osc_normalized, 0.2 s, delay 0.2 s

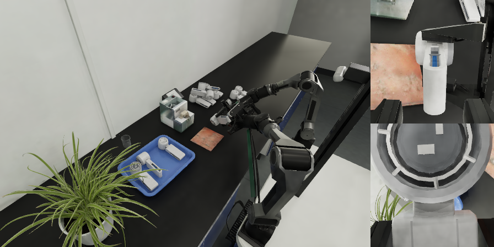R 388 -56 143, 44 72 -53, -64 -16 -75, 44. L 303 -13 208, 74 -38 -56, -20 -91 36, 40. Camera 0 741 842, 48 -60 -64, -78 -62 0

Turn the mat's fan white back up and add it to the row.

[0.000, 0.000, -0.002, 0.000, 0.000, 0.000, 1.00, 0.059, -0.030, -0.039, -0.001, -0.001, -0.008, 0.19]
